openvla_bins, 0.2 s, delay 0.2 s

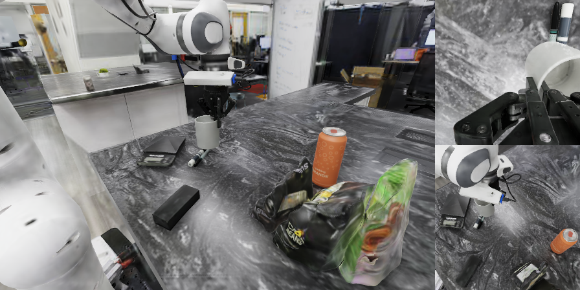R 0 -71 722, 4 90 44, -94 -11 31, 7. Camera 385, -4 -89 -45

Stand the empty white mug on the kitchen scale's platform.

108 124 134 128 128 128 0
